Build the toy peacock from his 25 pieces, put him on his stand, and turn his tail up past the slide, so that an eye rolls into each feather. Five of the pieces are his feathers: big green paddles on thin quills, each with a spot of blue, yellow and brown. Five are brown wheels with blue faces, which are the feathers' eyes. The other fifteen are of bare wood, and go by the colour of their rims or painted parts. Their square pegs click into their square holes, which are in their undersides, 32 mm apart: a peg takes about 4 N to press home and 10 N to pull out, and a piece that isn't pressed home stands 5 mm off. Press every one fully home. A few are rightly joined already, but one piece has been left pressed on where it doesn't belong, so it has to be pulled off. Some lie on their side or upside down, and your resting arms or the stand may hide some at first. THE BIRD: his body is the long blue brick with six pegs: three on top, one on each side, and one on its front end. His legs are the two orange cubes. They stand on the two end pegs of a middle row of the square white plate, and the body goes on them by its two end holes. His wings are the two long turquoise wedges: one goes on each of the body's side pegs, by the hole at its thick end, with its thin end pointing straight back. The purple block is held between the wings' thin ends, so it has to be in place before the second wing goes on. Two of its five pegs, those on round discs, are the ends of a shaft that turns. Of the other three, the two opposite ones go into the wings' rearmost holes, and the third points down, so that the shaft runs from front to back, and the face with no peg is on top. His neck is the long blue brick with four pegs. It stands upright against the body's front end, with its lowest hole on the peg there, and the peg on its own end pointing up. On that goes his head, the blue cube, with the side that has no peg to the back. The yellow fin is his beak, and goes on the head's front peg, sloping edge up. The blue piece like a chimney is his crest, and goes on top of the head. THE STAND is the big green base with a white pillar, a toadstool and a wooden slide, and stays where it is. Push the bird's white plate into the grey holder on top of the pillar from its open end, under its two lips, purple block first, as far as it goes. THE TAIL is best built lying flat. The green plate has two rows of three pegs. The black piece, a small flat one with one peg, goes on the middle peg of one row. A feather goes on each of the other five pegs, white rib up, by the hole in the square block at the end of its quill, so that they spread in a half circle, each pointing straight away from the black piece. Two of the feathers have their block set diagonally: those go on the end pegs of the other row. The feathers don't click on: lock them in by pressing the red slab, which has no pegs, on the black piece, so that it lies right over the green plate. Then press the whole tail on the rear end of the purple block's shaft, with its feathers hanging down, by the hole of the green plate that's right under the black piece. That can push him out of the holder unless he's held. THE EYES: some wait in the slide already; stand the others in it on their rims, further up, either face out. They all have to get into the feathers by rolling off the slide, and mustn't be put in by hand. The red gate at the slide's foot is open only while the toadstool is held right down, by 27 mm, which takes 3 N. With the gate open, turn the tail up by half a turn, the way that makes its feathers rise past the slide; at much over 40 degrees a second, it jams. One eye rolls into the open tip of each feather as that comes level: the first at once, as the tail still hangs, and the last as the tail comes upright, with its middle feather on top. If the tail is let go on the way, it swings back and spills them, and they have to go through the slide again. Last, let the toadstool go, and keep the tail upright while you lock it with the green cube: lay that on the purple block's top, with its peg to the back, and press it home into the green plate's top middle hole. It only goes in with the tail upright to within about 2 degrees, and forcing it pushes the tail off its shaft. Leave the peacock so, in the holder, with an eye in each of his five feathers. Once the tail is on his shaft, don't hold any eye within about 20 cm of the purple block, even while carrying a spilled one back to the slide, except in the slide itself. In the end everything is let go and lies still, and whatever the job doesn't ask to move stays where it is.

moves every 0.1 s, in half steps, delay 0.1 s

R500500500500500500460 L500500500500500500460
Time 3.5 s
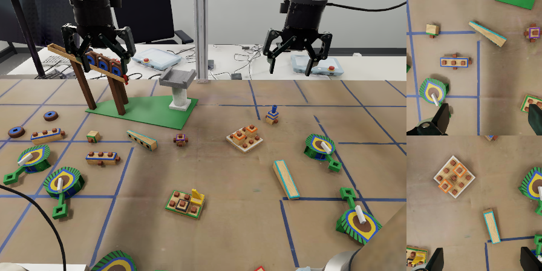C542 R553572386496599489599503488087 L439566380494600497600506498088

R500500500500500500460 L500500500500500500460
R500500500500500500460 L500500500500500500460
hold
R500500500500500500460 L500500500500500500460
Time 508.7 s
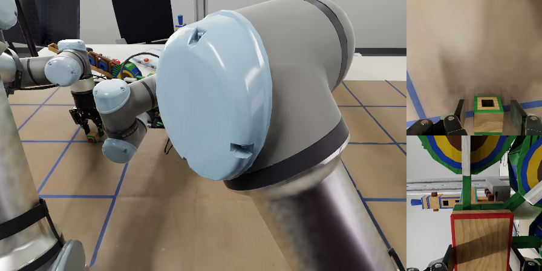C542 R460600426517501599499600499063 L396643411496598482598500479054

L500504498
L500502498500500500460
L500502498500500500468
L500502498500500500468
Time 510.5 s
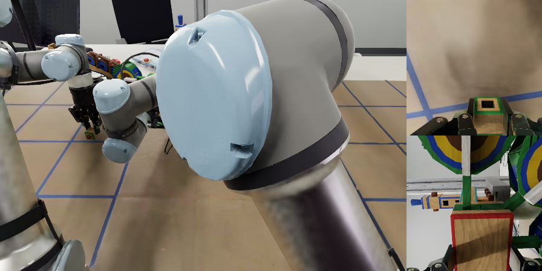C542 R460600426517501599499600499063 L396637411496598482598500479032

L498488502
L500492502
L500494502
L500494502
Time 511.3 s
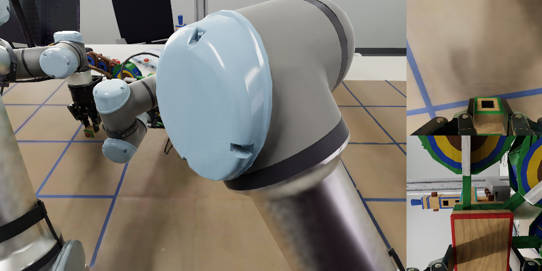C542 R460600426517501599499600499063 L396636411496598483598500479032

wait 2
L496496502
L488480508506506498490
L472454516512516498490
L456420524520526498490
L438390531528538498490
L424360533532548500490
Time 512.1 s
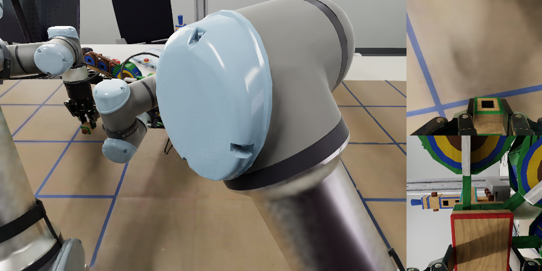C542 R460600426517501599499600499063 L391628414496599490596501470032

L412336533538554504490
L404318529540560510490
L400306521542564514490
L400302513540564520490
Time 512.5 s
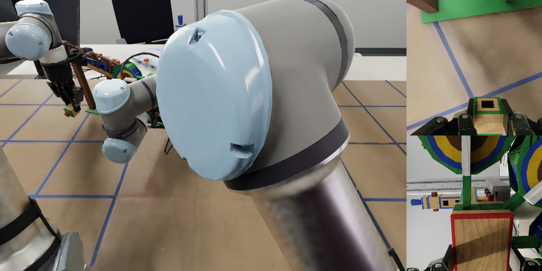C542 R460600426517501599499600499063 L382610417494600505587508452032

L406306503538562524490
L414318495534558526490
L426336489530552526490
L440364487524542524490
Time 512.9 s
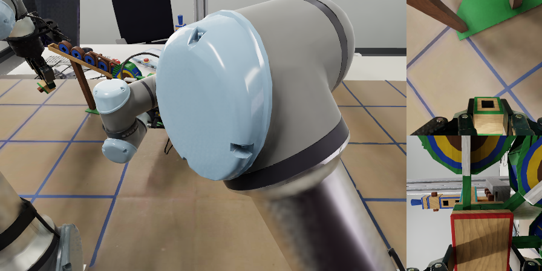C542 R460600426517501599499600499063 L370587417488597523571524434032

L456398488518532520490
L472434492512520514490
L484462496506512508490
L492480498504506504490
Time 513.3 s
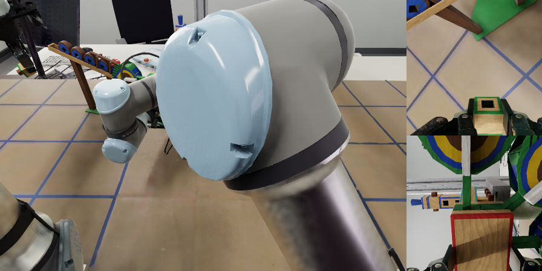C542 R460600426517501599499600499063 L365575416484594532560534428032

L496490500
L498496500
hold
hold
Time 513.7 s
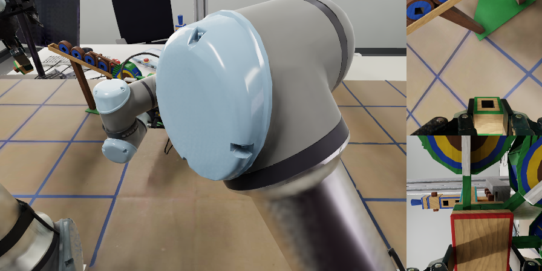C542 R460600426517501599499600499063 L365574416484593533559535428032

L502496512500504502490
L510484540498512504490
L523466584494524508490
L541452630490536512490
